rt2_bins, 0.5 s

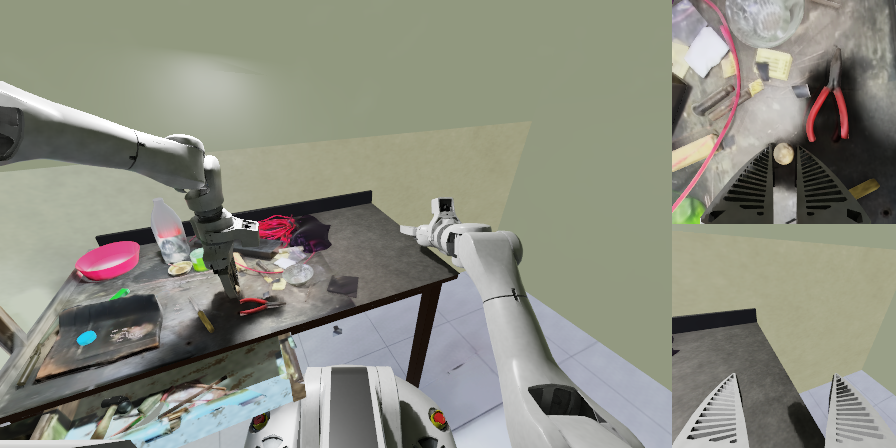R 515 -245 94, 91 -2 -42, -2 -100 1, 119. L 321 309 23, 10 1 -100, -98 -19 -10, 29. Base. Camera -239 23 527, 88 1 -48, 0 -100 -1

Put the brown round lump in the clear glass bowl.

0 128 128 128 128 128 128 2 128 128 128 128 128 128 216 128 128 128
